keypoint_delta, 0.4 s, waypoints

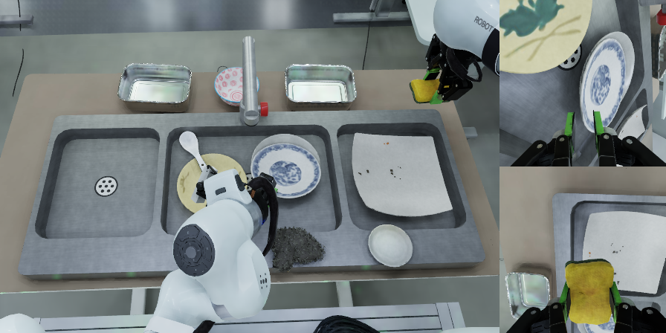R 391 645 534, 0 100 -1, 11 -1 -99, 44. L 56 796 358, 36 73 59, 30 -69 66, 22. Camera 878, 1 88 48, 100 -2 0

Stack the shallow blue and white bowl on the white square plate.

R500500500504500461496500540 L499505502501497503498503497
